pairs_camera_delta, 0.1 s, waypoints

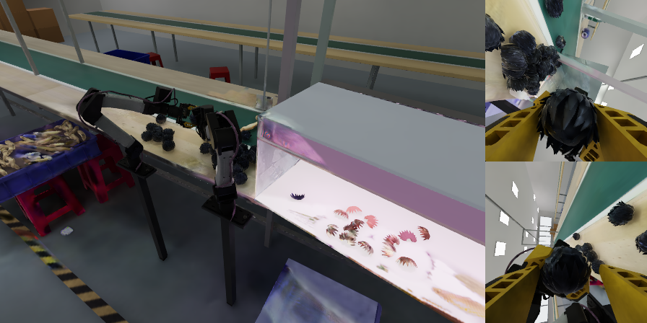R -213 -207 1283, -41 -38 83, 23 84 49, 82. L -231 -216 1299, 95 26 15, 29 -94 -20, 62. Camera 825, 0 -80 -60

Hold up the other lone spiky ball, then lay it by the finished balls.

R: position x=+30 y=-4 z=-28 rotation rx=-0.2 ry=+0.0 rz=-0.2 grip=-5 | L: position x=-5 y=-7 z=+26 rotation rx=+0.2 ry=-5.6 rz=-1.7 grip=-10
